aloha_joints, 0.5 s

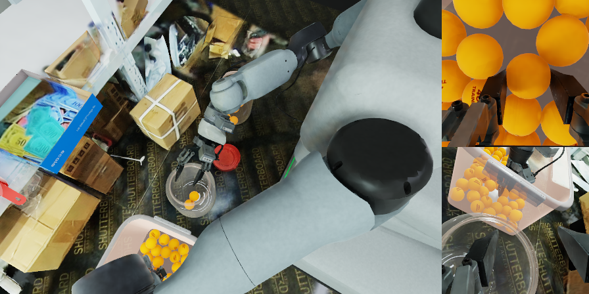R joints -35 73 -37 96 -19 -6 -40, 314 256 279, 3 85 -53, 76 33 57, 61. L joints 169 33 -47 -68 -95 -8 7, 291 561 24, 21 0 -98, -46 -88 -10, 37. Camera 114 382 1009, 20 -36 -91, -87 -49 0
[2.956, 0.574, -0.813, -1.183, -1.656, -0.136, 0.121, 0.37, -0.605, 1.267, -0.637, 1.675, -0.327, -0.105, -0.697, 0.60]

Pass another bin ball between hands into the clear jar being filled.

[2.524, 0.266, -0.644, -1.315, -1.482, -0.141, 0.437, 0.31, -0.605, 1.267, -0.637, 1.675, -0.327, -0.105, -0.697, 0.61]
